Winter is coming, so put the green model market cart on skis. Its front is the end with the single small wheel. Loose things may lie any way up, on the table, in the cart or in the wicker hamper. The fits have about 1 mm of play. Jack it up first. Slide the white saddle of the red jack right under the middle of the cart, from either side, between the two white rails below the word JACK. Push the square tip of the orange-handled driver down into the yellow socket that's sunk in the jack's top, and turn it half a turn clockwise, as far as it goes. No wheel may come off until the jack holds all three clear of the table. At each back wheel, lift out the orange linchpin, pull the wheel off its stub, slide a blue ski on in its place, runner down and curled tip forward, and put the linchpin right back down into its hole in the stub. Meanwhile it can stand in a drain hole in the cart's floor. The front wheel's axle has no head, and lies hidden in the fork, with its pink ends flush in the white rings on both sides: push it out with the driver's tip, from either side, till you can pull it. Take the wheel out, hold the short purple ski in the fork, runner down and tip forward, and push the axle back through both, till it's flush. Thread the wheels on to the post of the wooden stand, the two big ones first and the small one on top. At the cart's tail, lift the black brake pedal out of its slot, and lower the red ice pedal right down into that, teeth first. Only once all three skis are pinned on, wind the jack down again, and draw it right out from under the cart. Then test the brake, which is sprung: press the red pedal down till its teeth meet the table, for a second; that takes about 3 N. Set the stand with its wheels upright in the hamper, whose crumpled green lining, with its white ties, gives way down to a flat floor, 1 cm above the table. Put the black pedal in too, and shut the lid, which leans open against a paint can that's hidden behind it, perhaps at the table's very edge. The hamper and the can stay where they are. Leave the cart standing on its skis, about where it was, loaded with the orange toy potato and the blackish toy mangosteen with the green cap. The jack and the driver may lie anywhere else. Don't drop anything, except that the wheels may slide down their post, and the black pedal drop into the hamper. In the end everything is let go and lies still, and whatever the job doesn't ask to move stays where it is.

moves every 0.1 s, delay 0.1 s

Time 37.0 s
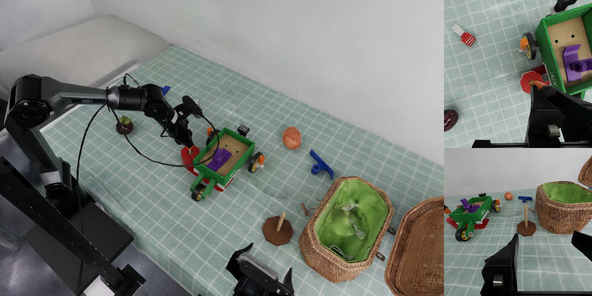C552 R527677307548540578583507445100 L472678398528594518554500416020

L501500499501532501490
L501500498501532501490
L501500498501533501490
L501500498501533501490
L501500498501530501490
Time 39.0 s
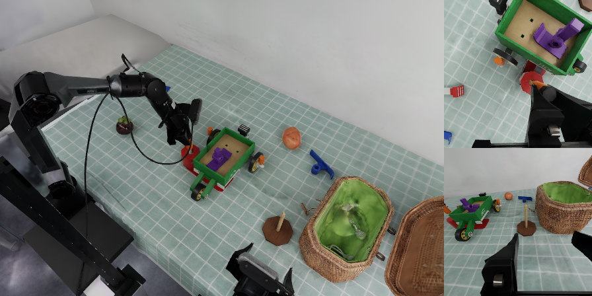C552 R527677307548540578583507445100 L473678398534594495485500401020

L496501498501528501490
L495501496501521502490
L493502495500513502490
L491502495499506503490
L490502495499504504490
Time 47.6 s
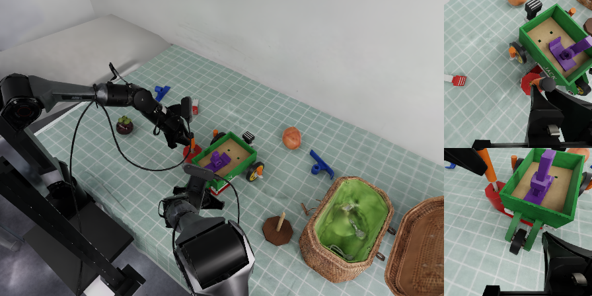C552 R487691359523575562594501465000 L472678399549587506509502400020

R506500505
R513499509
R515500511
R514501510
R510501508
R510501507
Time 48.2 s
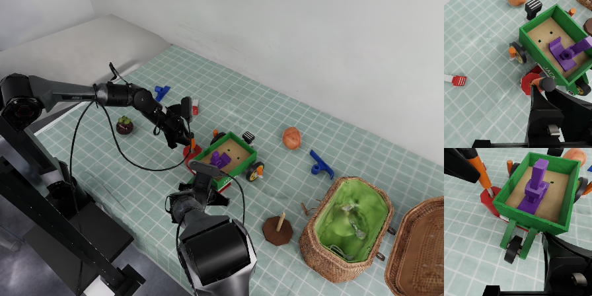C552 R491691362523575563593501464000 L472678399549587507509502400020

R513500508
R516499509
R519499510
R520498511
R518498509
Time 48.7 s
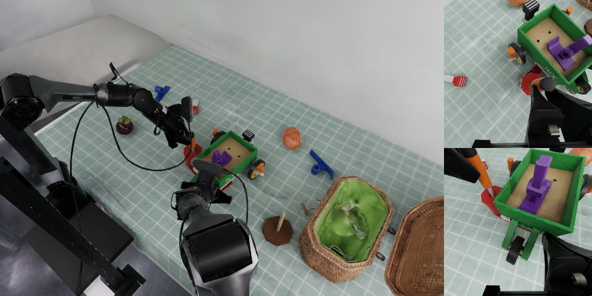C552 R492691364520576562594503467000 L473678399549587507509503400020

R515498507500502498500 L499500498
R513498505500502498500 L499500498
R512497504 L498500498
R511497504501503499500 L498500499
R511498504501503499500
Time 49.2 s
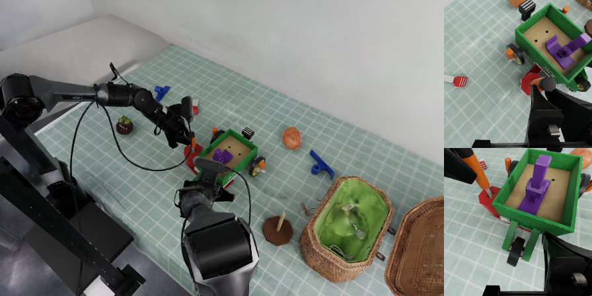C552 R494691365520576562595501468000 L473678399550587507510503401020

R510498503501503500500 L499500499
R507498502 L499500498
R506498501 L499500498
R505498501
R504499501
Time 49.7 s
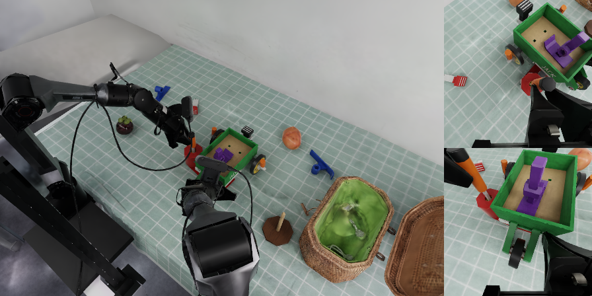C552 R495691366520576562594502467000 L473678399549587507510502401020

R504499500
R503499500
R502499500
R502499500
R502499499
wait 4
R496491492 L499500500500501500519
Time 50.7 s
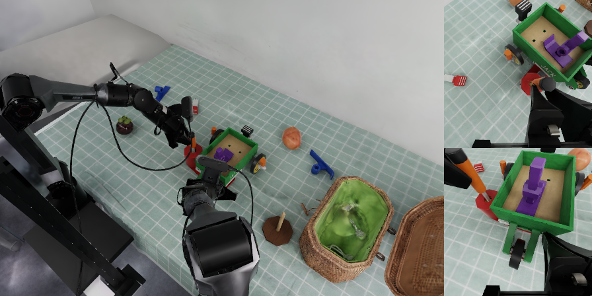C552 R496691366521575562594502466000 L473678399549587507510502401020

R491483484499498500500 L499500500500501500519
R492476481498497499500 L500500500500500500512
R488477480495493499500 L501499502
R489485487491488499514 L501499502499497499500
R490489495489484499506 L501499502
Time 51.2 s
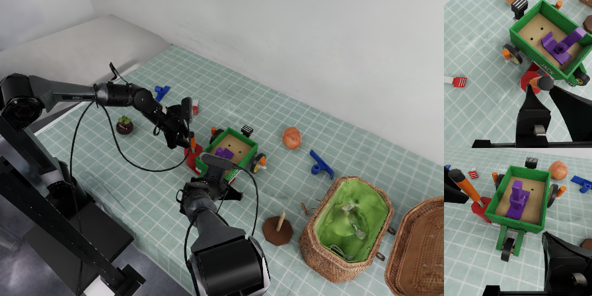C552 R501682361528575560593495463002 L472678399549587506507503400037

R493490503489481500500 L497491502
R496490507490480501500 L492483502500498499500
R498488511492478502508 L489479501
R500487515494478502508 L488478500
R505485519497478503509 L491486500
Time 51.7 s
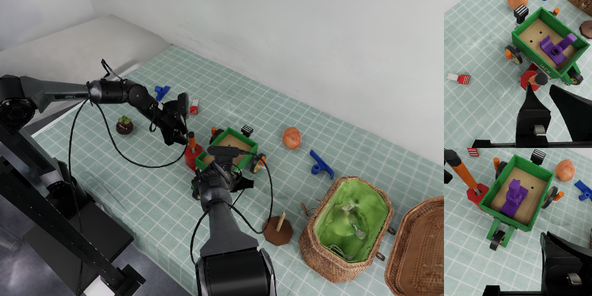C552 R507678361521584549597486482008 L470673399550587507509503400037

R508485522499478503506 L495494500
R514487524500478503509 L498499501
R519490526500477503506
R524494527500476504509
R528497528500474505507
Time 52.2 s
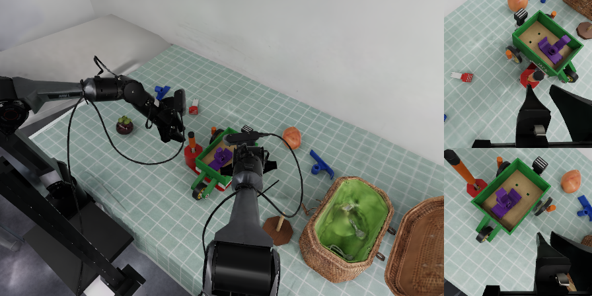C552 R519672366507589545599489508022 L469671398550587507509503400037

R529502529501470507505
R528507529502467508500
R523511529507462510500
R518514529510460511500
R508516527512466509500
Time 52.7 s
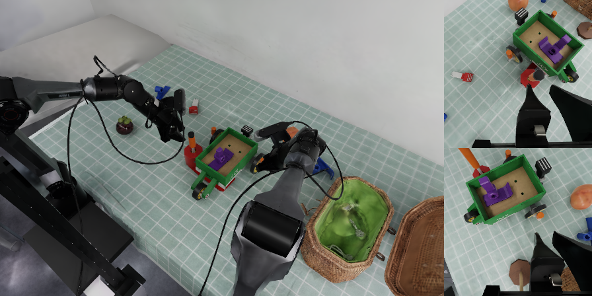C552 R535675373477589539588502548029 L469671399549587507509503400037

R499517526513473507500
R493511521510484504500
R491505518508493501500
R492501515506498500500
R493500515505500499500
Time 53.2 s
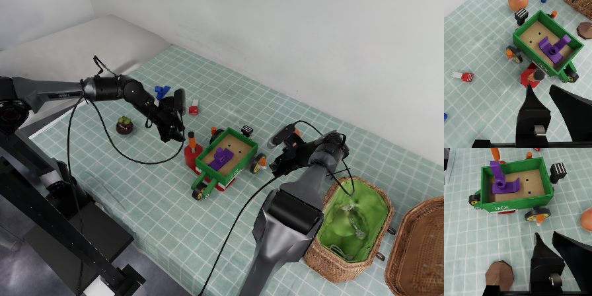C552 R538680377458583536570504572029 L469671399549587507509503400037

R494500514504501499500
R494501514504501499500
R495501513504501499500
R496501511503501499500
R497502506
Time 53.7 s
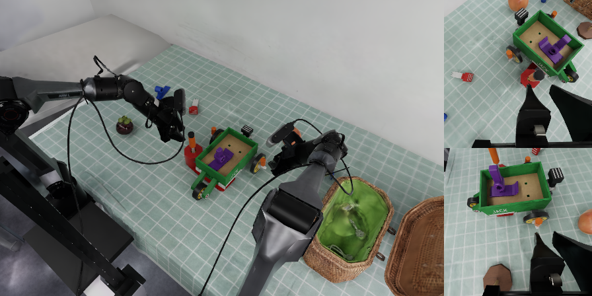C552 R537679379458582539570502571029 L469671399549587507509503400037

R499502502
hold
hold
hold
R496507504501500498500
R493512508503500497500
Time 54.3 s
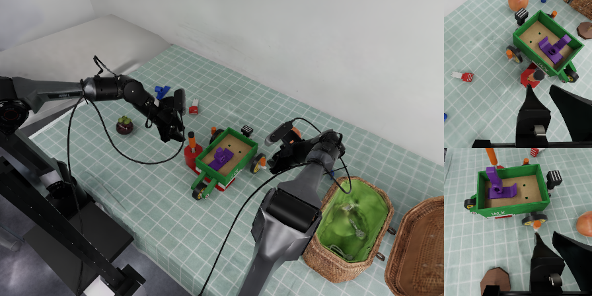C552 R537680381459582540570500571029 L469671399549587507509503400037

R489517511504499495500
R488519511504499495500
R489518510504499495500
R490516509504499495500
R495510506503500497500
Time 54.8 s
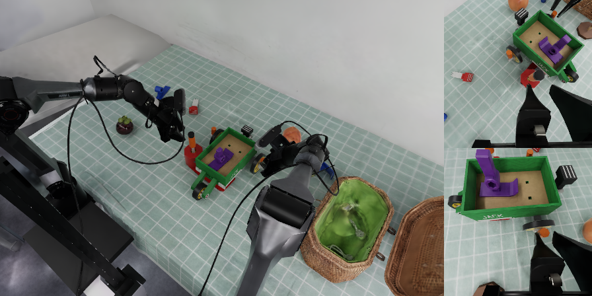C552 R532687384463582543569493572029 L469671399549587507509503400037

R498504503
hold
hold
hold
hold
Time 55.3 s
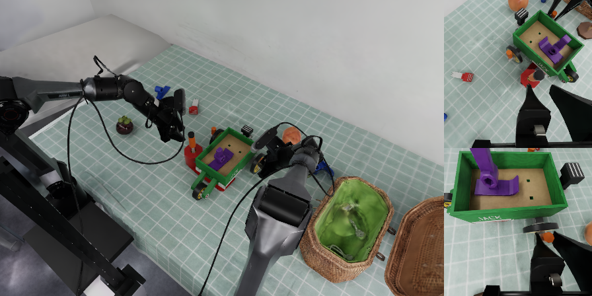C552 R531689385465582545569490572029 L469671399549587507509503400037

R500499500500500500480 L505488501500504500500
R500499500500500500480 L510475503500508499500
R501499500500500500491 L527465508500516497494
R500499500500500500493 L541461512500522494494
R500499500500500500493 L552477513499526494494
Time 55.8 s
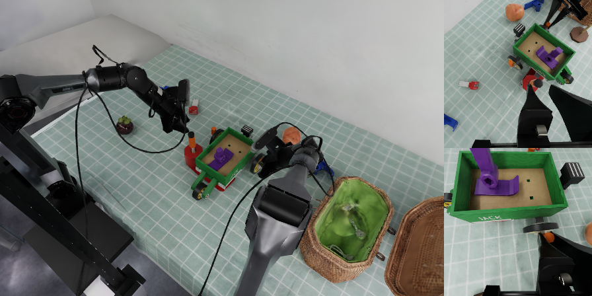C552 R531689385465582545569490572016 L474662402551586503499504400034

R500499500500500500493 L556494513498529495500
R499492500 L542512508497525497500
R499484499499500501490 L527522503497520499500
R498475500 L512516498497511499500
R497468500 L506506497498506499500
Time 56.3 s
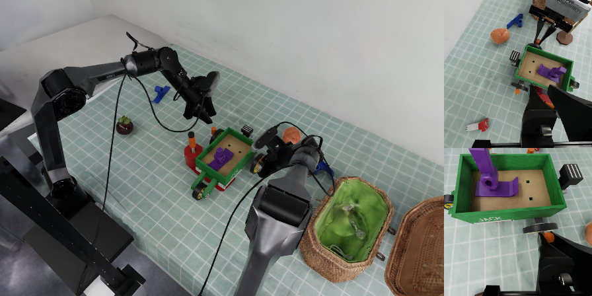C552 R531688385464582544569491571016 L492663407553583484468502405030

R491456504501499500490 L503499497498502498500
R485447508501499501490 L502497497
R469448517501499502490 L502498497
R456453523500500503490 L501498497
R447478529497499504490 L501499497
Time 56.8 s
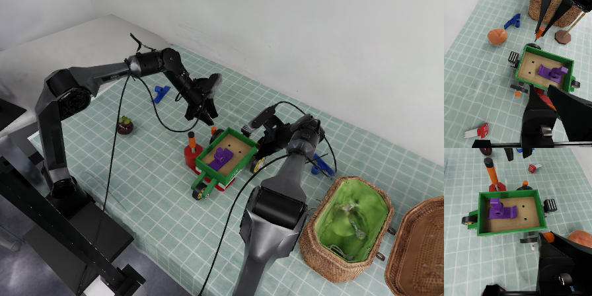C552 R525670391463580547570491571016 L493664407553583481465501406030

R444501532495499504490 L500500498
R455524527492499503490
R467536520491500502490
R484531510494500501490
R495523504497500500490
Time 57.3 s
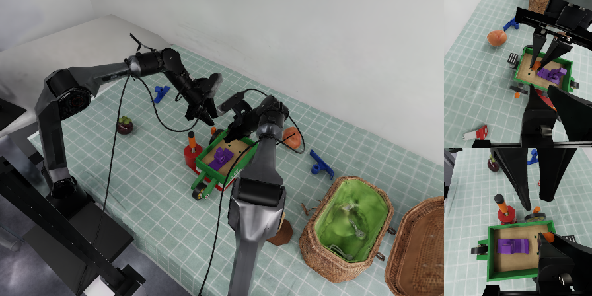C552 R504673402457581540568500573016 L493664407554582480465501406030

R502511503
R503505503
R503503502
R503502501
R503502501
R503502501
R502502501
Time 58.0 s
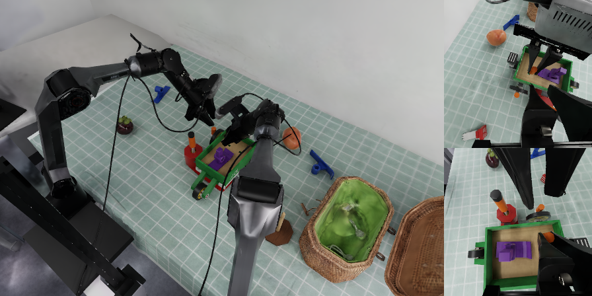C552 R504677402457582539568501573016 L493664407554582480465500406030

R502502500
hold
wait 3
R502503500
R504505500500501500490
R504504500
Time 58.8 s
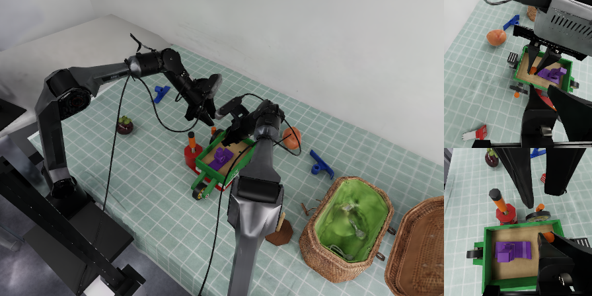C552 R504678403458582539568501573016 L493664407554582480465500406030

R503502500
R502500500
hold
hold
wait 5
R500501500
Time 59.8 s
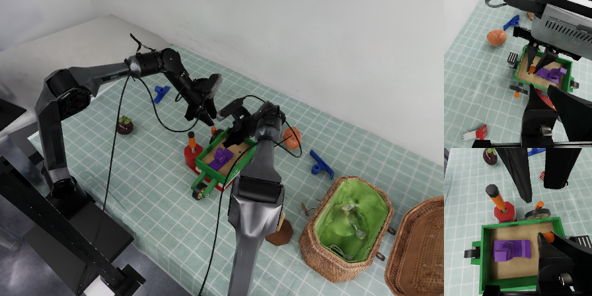C552 R505679402458582539569501573016 L493664407554582480465500406030

R500502500501501501490
R500503501
R499503501
R499504501
R500508501
R500506500
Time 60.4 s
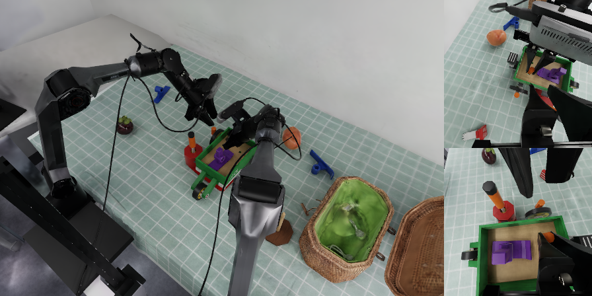C552 R505681402458582539569501572016 L493664407554582480465500406030

R500503500
hold
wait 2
R500504501
R500506501
R500505501
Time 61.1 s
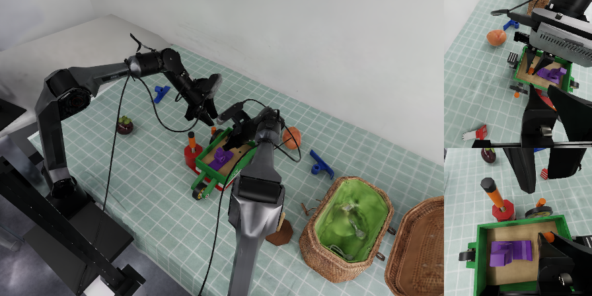C552 R505682402458582540569501572016 L493664407554582480465500406030

R500504501
R500502501
hold
R500501500500499500514
R500501500500499500513
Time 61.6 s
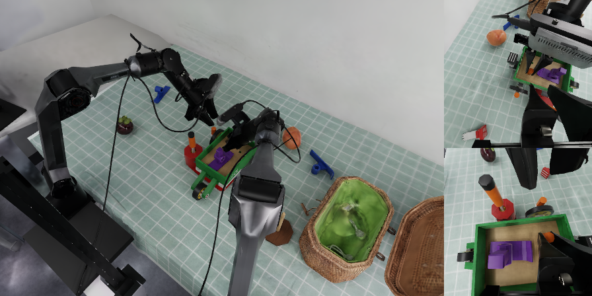C552 R505684402458582540569501572017 L493664407554582480465500406030

R500500500500500500509
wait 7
R505489494
R510479488
R519469481499498499508
R525464475499497498508
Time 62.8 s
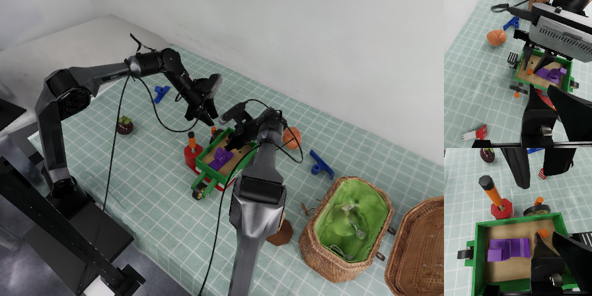C552 R507681402458581541570500572030 L493664407554582480465500406030

R540478467497495496540
R553494463496495495540
R556518466495494494539 L509511496
R552536470495493493520 L518523492
R532541479495493495507 L524531492
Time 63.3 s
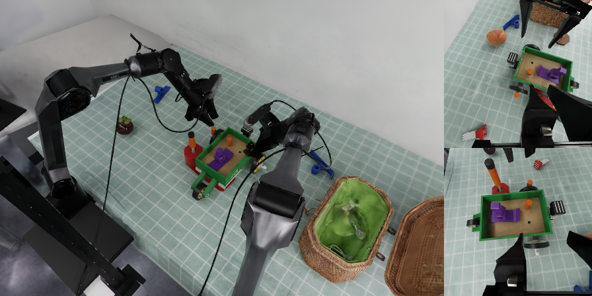C552 R526676391460584538568499574085 L493665406554582480465500406030

R514542487495494497500 L526535491
R504528494496496498500 L518525495
R501515498498497498500 L511513498
R500506498499498498500 L506505500
R499504499 L505503500
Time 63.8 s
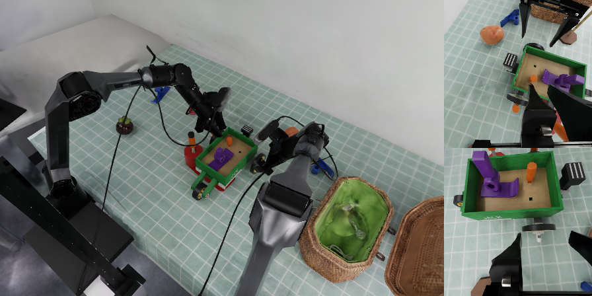C552 R532687386460586532564501577089 L499674404553582480465500406030

R499503499 L505503500
R499503498 L505503500
R499503498 L504503500
R498502499 L503502500
R498501500
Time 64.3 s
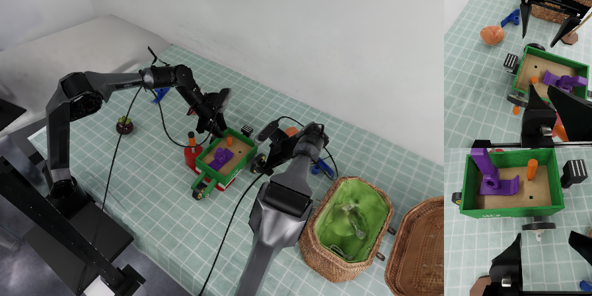C552 R532687386461587531564501577089 L500675404553582480465500406030

R499501500
hold
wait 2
R495510503 L506508499
R489520507500499499500 L512518497
R485526510 L515524495
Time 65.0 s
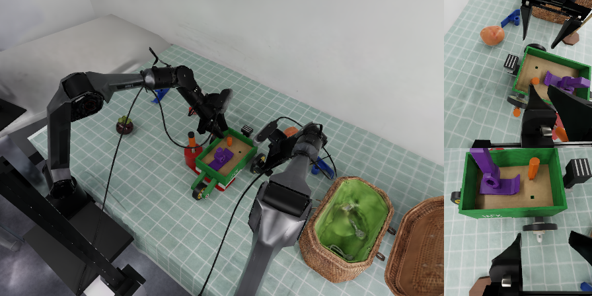C552 R531689386462587531563500578089 L501676404554582481465500406030

R484527510 L516525495
R490517507 L511515497
R495507504 L505507499
R498500503
R499498502 L500498501
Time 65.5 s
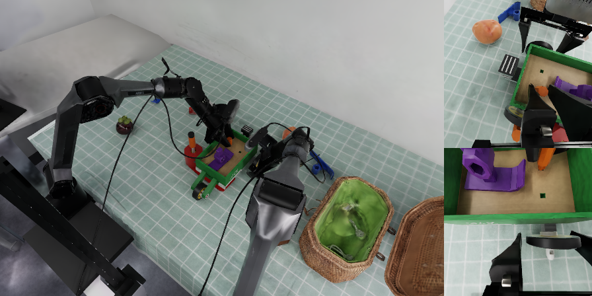C552 R527697388463588529562500579089 L506684402553582480465500406030

R499498502
R499498502
R499498502
hold
hold
hold
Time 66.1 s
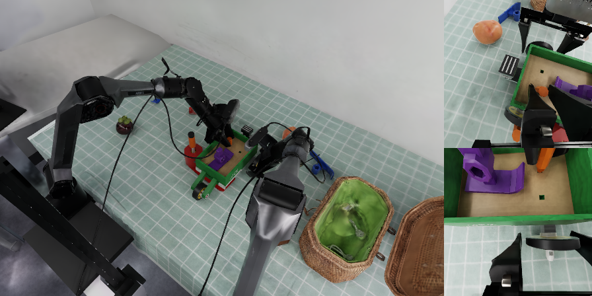C552 R527697389462588530562500578089 L506684402553582480465500406030

hold
R500500500499500500478 L500499501501501499479
R500500500499500500478 L500499501501501499479
R500500500499500500489 L500499501500500500491
R500500499499500500492 L500499501500500500493
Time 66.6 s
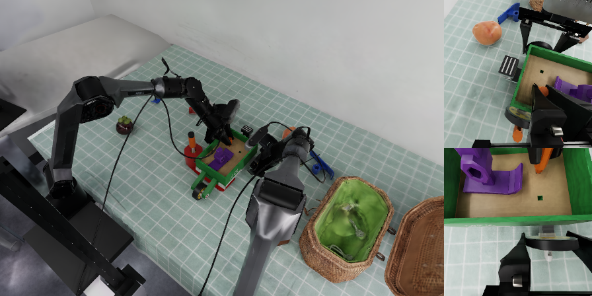C552 R527697389462587530562500578076 L506684402553582480464501407016

R500500499500500500492 L500499501500499500493
R500500499500500500492 L500500500500500500493
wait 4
R508500492
R517500485499500500490
R522499481
R526500478
R526498476499499499490
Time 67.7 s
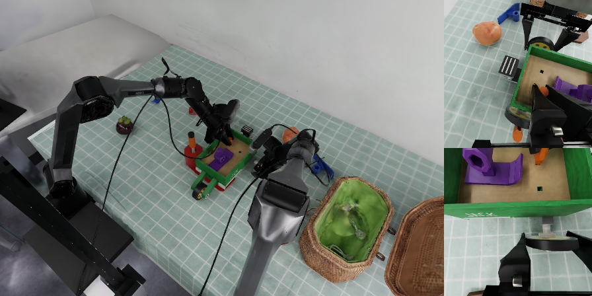C552 R531697386462588530563500578076 L506684402553582480464501407016

R526496475499498497490
R521487469497492485490
R517477464495486473490
R514463462495481462490
R512455465496479456490
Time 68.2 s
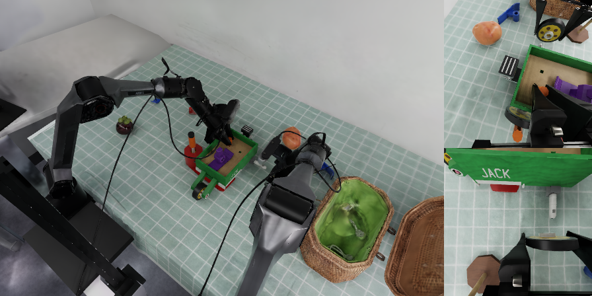C552 R539693374475594522554494584076 L506684402553582480464501407016

R510449465498479454490
R509446465499479453490
R506451459498479453490
R504457454497479453490
R505470450494478452490
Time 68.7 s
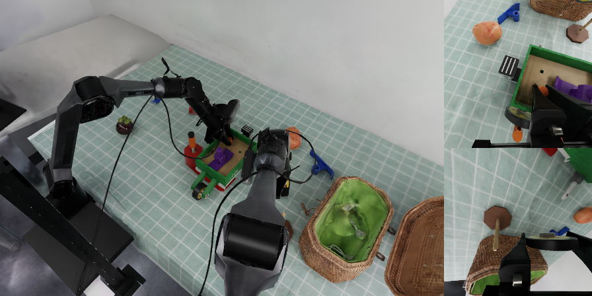C552 R540673357530594517514478597076 L506684402553582480464501407016

R507479449493476452490
R507487460494473453490
R506491470496470455490
R503498484498474466490
R500504493500479476490
